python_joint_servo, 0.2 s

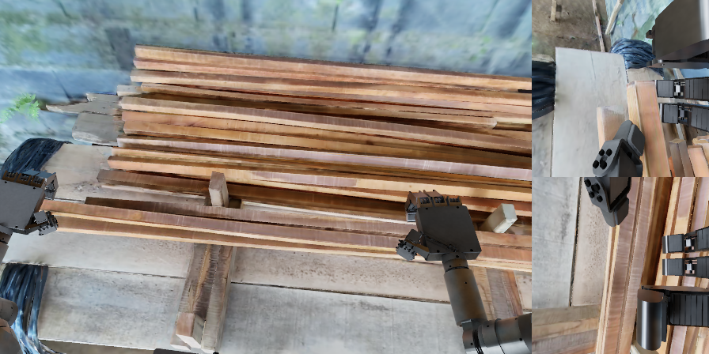R joints -106 81 -145 132 110 55 46, 426 -236 217, 8 13 -99, -91 42 -2, 59, tips -59 -58 142, -74 -125 141, -51 -145 140, -6 -90 63. L joints -65 -70 -138 83 -131 -48 -61, 421 648 158, 12 3 -99, 90 42 12, 27, tips -56 91 117, -62 128 121, -34 142 124, -11 105 32. Camera 48 53 1041, 51 6 -86, 12 -99 0
right.servo_j([-1.847, 1.407, -2.535, 2.308, 1.928, 0.964, 0.803])
right.gripper.move(0.059)
right.move_thumb(-0.059, -0.058, 0.142)
right.move_index(-0.074, -0.125, 0.141)
right.move_middle(-0.051, -0.145, 0.140)
right.move_ring(-0.006, -0.090, 0.063)
left.servo_j([-1.132, -1.216, -2.402, 1.454, -2.282, -0.831, -1.065])
left.gripper.move(0.027)
left.move_thumb(-0.056, 0.091, 0.117)
left.move_index(-0.062, 0.128, 0.121)
left.move_middle(-0.034, 0.142, 0.124)
left.move_ring(-0.011, 0.105, 0.032)

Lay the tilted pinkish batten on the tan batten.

right.gripper.move(0.062)
right.move_thumb(-0.059, -0.059, 0.141)
right.move_middle(-0.051, -0.144, 0.139)
right.move_ring(-0.006, -0.090, 0.064)
left.servo_j([-1.143, -1.215, -2.396, 1.420, -2.294, -0.853, -1.040])
left.gripper.move(0.000)
left.move_thumb(-0.056, 0.091, 0.118)
left.move_index(-0.062, 0.128, 0.122)
left.move_middle(-0.034, 0.143, 0.124)
